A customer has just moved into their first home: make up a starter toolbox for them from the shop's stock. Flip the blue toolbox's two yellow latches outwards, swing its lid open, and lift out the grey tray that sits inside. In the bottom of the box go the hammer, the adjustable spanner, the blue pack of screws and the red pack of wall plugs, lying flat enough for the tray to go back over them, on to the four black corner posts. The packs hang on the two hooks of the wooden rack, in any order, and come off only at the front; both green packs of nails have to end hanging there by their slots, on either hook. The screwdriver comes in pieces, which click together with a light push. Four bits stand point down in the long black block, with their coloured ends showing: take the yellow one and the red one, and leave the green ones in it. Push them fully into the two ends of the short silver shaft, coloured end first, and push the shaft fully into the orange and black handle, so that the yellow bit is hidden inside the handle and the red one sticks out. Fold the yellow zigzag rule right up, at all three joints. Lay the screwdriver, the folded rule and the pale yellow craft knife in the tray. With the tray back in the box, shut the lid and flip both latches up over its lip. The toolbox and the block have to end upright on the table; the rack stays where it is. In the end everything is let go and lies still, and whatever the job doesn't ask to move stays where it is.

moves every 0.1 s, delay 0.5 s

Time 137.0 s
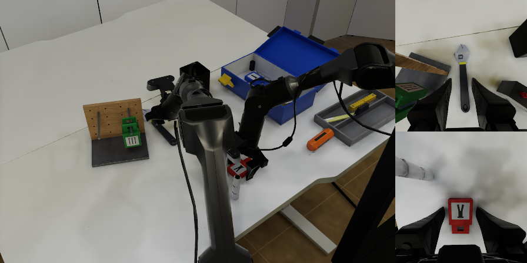C544 R528707420487598489438501579065 L472696464461584538582513556040

R502493500500500500460
R503484501500500500460
R509470514501507499460
R515455527502514499460
R521451546503523499490
R525454562505530499490
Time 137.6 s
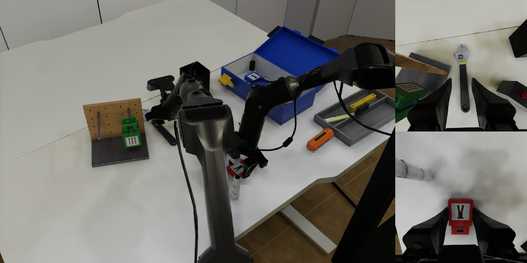C544 R528707420486598489438500579045 L472696464461584538582513556040

R528461570505533499490
R529465573505535498490
R530469574505536499490
R530471575506537499490
R530473576507537500490
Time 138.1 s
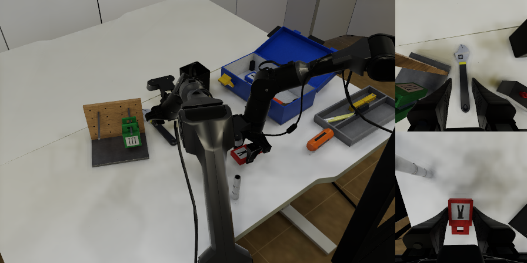C544 R531694430484598493454498589045 L472696464461584538582513556040

R531476577507537500490
R533480577508538501490
R534484577508538501490
R535492577508538501490
R536497577507538500490
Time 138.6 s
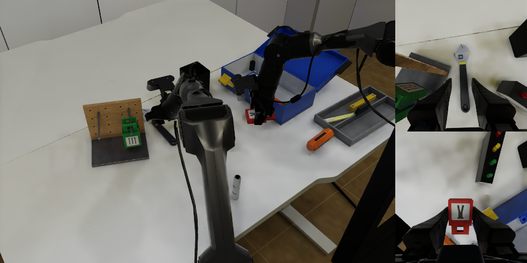C544 R541685460486599507501493600045 L472696464461584538582513556040

R535503574507536500490
R534506571507534500490
R527507555506526500490
R520506541505520500490
R512501523504511500490
